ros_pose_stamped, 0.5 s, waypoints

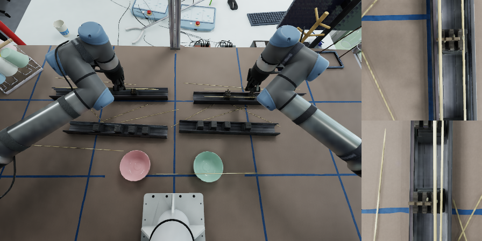R 601 -371 124, 0 0 -100, -100 0 0, 2. L 602 246 126, 0 1 -100, 100 -1 0, 3. Camera 164 -16 808, 37 -2 -93, -1 -100 2
right_pose: {position: {x: 0.6005, y: -0.3713, z: 0.1238}, orientation: {x: 0.707, y: -0.707, z: 0.000, w: 0.002}}
right_gripper: {position: 0.0025}
left_pose: {position: {x: 0.6024, y: 0.2456, z: 0.1261}, orientation: {x: -0.712, y: -0.703, z: -0.003, w: 0.002}}
left_gripper: {position: 0.0027}

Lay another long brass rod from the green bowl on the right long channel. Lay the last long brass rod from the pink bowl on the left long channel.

right_pose: {position: {x: 0.6143, y: -0.3795, z: 0.1242}, orientation: {x: 0.707, y: -0.707, z: -0.001, w: 0.001}}
right_gripper: {position: 0.0004}
left_pose: {position: {x: 0.6154, y: 0.2508, z: 0.1270}, orientation: {x: -0.709, y: -0.705, z: -0.003, w: 0.002}}
left_gripper: {position: 0.0004}
